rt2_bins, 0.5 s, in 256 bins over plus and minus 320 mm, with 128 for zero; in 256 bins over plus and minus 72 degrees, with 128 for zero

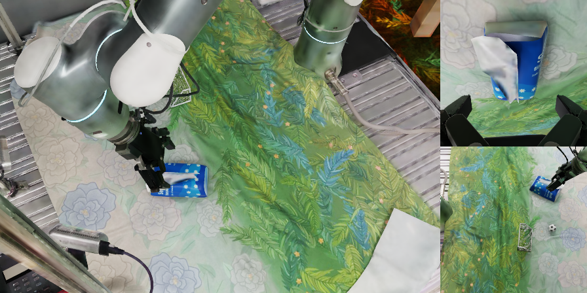R 532 155 85, -37 23 -90, -52 -86 0, 93. Camera 648 567 1002, -24 -40 -89, -89 46 3

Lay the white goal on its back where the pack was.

0 128 129 128 136 124 131 1
